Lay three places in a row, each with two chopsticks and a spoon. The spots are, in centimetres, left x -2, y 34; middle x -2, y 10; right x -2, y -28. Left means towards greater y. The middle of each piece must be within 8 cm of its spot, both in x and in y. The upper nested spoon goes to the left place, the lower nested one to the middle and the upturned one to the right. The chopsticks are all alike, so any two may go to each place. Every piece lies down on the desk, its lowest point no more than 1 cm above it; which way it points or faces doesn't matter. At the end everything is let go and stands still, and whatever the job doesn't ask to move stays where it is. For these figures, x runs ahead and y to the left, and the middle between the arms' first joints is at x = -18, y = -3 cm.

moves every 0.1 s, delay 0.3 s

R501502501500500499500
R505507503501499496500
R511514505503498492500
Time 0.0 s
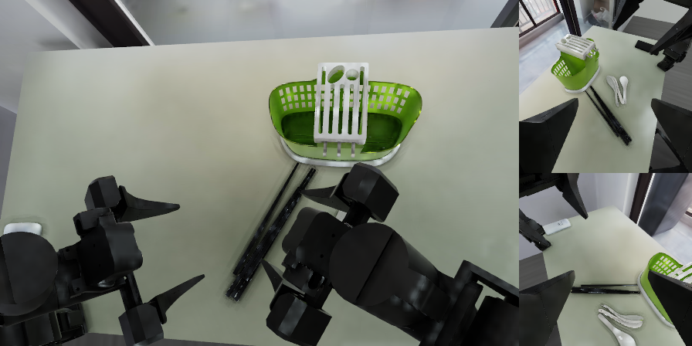C573 R486619262431560541552501586087 L457621258572562530538500408086

R518521507504498488500
R523526508504497485500
R529530508504496483500
R534533507503494481500
R538536505502492479500
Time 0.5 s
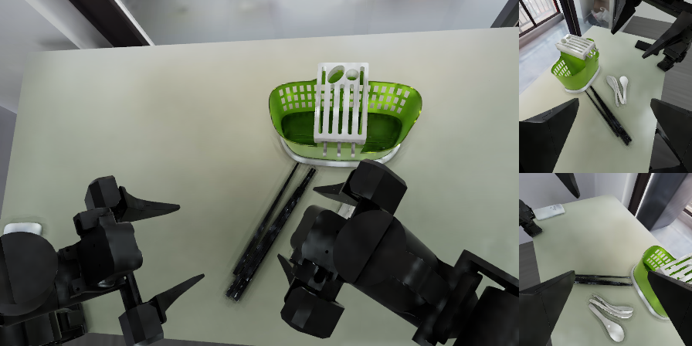C573 R493626265440568541548490587086 L457621258572562530538500408086

R541537503501491477500
R544537499500490477500
R545536495498489478500
R545535491496488479500
R545533488494487480500
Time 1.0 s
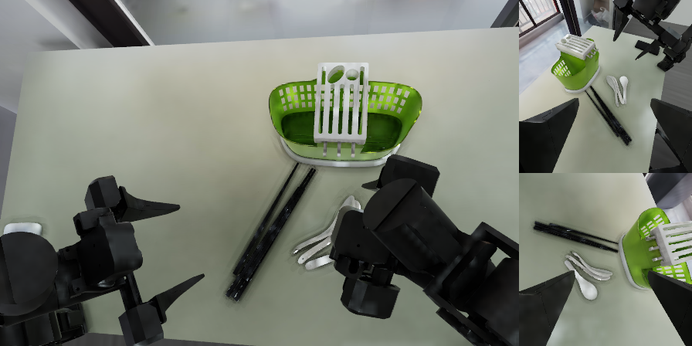C573 R512644267463585536528473592086 L457621258572562530538500408086

R543530484492486481500
R540526481491486484500
R536523479490487486500
R532520479490488489500
R527516480490489491500
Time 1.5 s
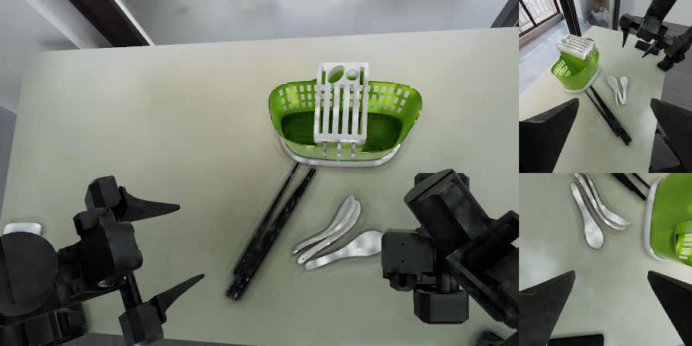C573 R534660260487597519498480598086 L457621258572562530538500408086

R523513482491490493500
R518510484492492495500
R513507488494495497500
R507504493497497498500
R502501497
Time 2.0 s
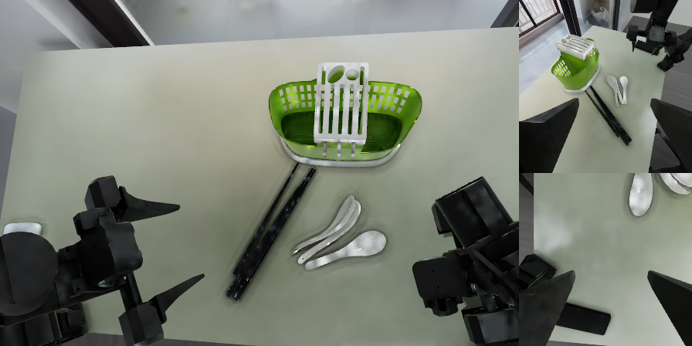C573 R548668250499600502478498597086 L457621258572562530538500408086

hold
hold
hold
hold
L502504500498499501500
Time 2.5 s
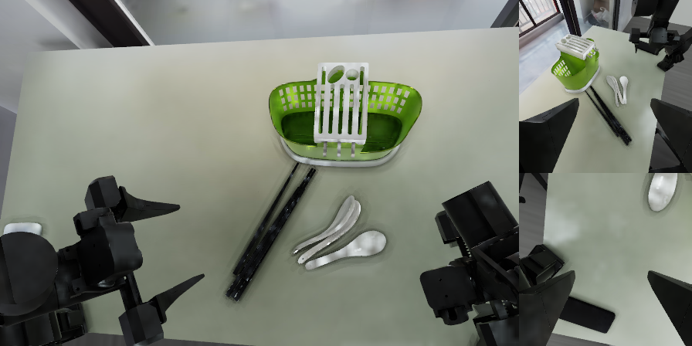C573 R549668248501600499475502597086 L457621258572562530538500408086

L507514502494497505500
L514528503489495510500
L519542504484491514500
L521553503480488517500
L519561502479485521500
L516566500479483523500
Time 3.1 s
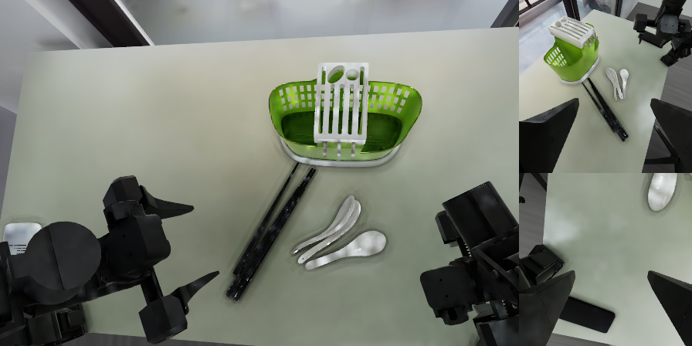C573 R549668248501600499475501597086 L462632259562575525545493411086

L511569498481482524500
L506567497484482524500
L501561496487483522500
L498551495490485519500
L497539495493489515500
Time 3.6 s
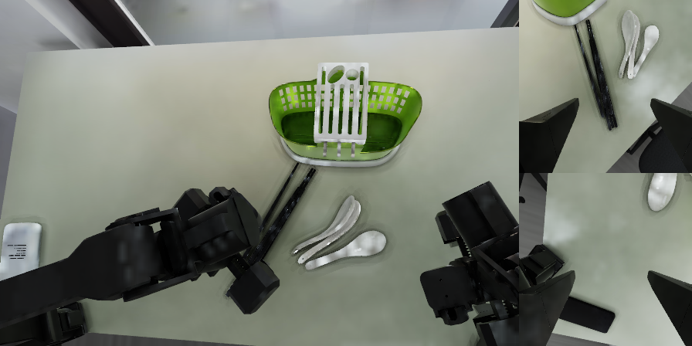C573 R549668248501600499475501597086 L468665259521597507573489433086

L498523497496493509500
L499508499499497504500
hold
hold
hold
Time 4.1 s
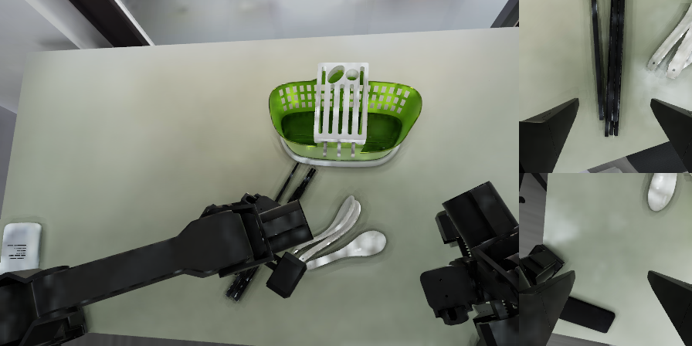C573 R549668248501600499475501597086 L467682257498600498584501446086

hold
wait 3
L500502500500500500460
L498503501500500500460
L498505500500501500473
L498505500500501500495
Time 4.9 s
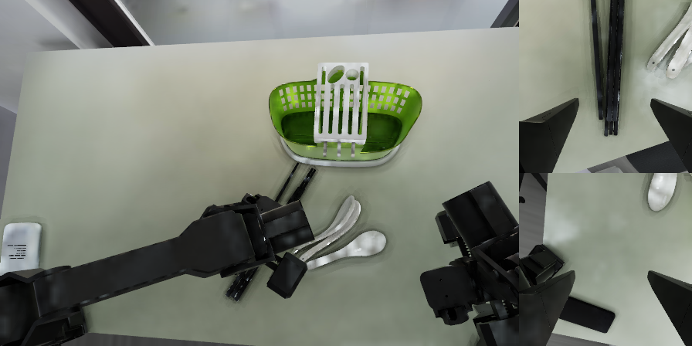C573 R549668248501600499475501597086 L467682257498600498584501446072

L498504501500500500510
L497504501
L497504500
L498504501
L498503501500501499500
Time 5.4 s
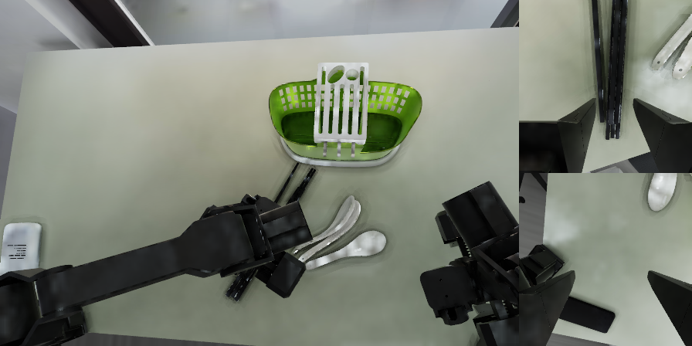C573 R549668248501600499475501597086 L466684257498600498584501446043

L498502500
L499503500
L500504500
L500505500
L500505500
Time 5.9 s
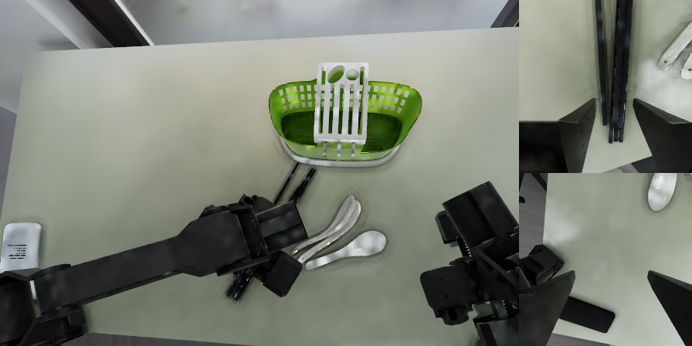C573 R549668248501600499475501597086 L465686257498600499584501446043

L500505500
L500505500
L499505499
L499505499
L500505500
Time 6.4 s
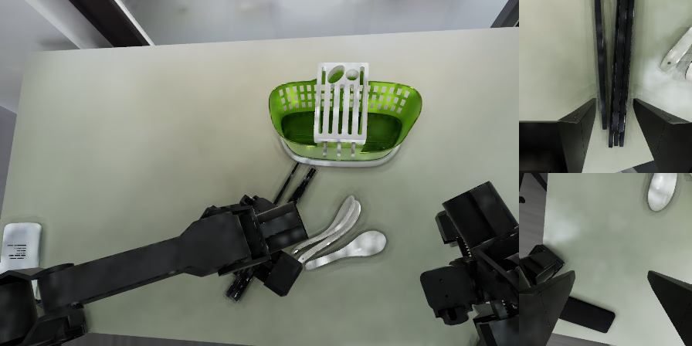C573 R549668248501600499475501597086 L465688257499600499584500446043

L500505500
L500505500
L499505499
L500505500
L500505500
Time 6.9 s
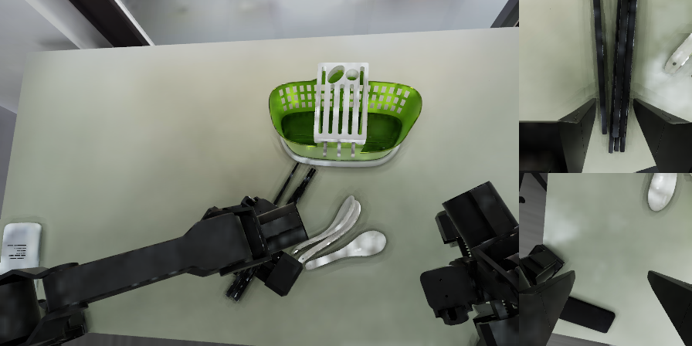C573 R549668248501600499475501597086 L465690257499600499584500446043

L500505500
L499505499
L500505500
L499505499
L500500500
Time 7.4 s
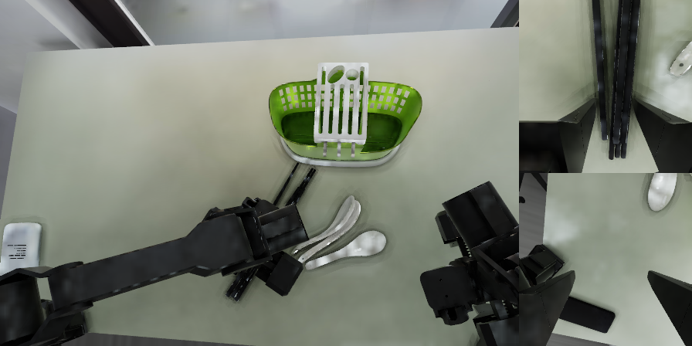C573 R549668248501600499475501597086 L465692257499600499584500446043

hold
hold
hold
L500496500
L500491500
